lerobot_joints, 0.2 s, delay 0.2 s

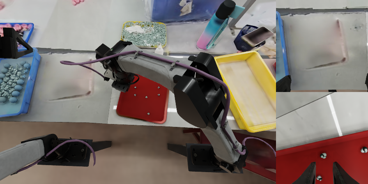R joints 53 139 116 -65 0 -14, 285 72 43, 2 3 -100, 92 -38 1, 21. L joints 13 73 89 -78 5 12, 273 361 315, 47 3 -88, 1 -100 -2, 90. Camera 54 -5 577, 36 3 -93, 3 -100 -1
{"right_j1.pos": 53.1, "right_j2.pos": 138.9, "right_j3.pos": 116.1, "right_j4.pos": -65.2, "right_j5.pos": 0.1, "right_j6.pos": -14.3, "right_grip.pos": 24, "left_j1.pos": 13.4, "left_j2.pos": 73.4, "left_j3.pos": 89.2, "left_j4.pos": -77.9, "left_j5.pos": 5.0, "left_j6.pos": 12.2, "left_grip.pos": 100}

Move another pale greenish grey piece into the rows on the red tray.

{"right_j1.pos": 53.3, "right_j2.pos": 141.0, "right_j3.pos": 114.6, "right_j4.pos": -63.3, "right_j5.pos": 0.2, "right_j6.pos": -14.7, "right_grip.pos": 25, "left_j1.pos": 13.4, "left_j2.pos": 73.4, "left_j3.pos": 89.2, "left_j4.pos": -77.9, "left_j5.pos": 5.0, "left_j6.pos": 12.2, "left_grip.pos": 100}
